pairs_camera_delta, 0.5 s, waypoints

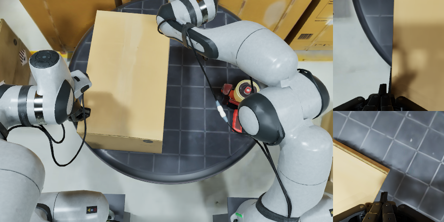R 29 -320 1160, -8 21 98, 91 -37 16, 0. L -312 37 1018, -6 46 89, 100 5 4, 0. Camera 1179, 1 -35 -94

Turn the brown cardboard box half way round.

R: position x=+13 y=-14 z=-2 rotation rx=+0.1 ry=+0.6 rz=-0.1 | L: position x=-8 y=+10 z=-5 rotation rx=+0.8 ry=+2.7 rz=-1.4 grip=+1
